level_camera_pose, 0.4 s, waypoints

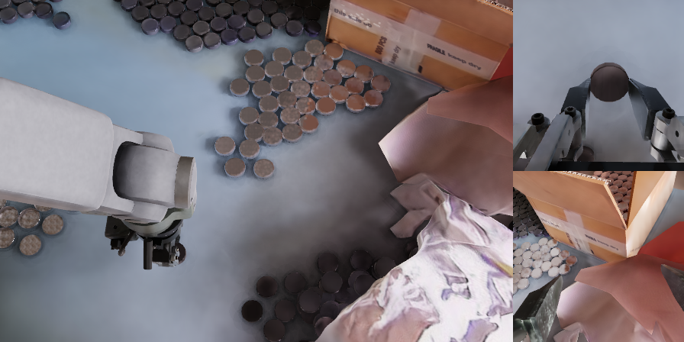R 388 683 392, -15 57 81, 99 3 16, 88. L -129 907 249, -2 100 -2, 7 2 100, 33. Camera 977, 0 92 39, 100 0 0
R597671348485557581599503516088 L468727312498600498507502600033

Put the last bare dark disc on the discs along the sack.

L481727312499600499464501593027
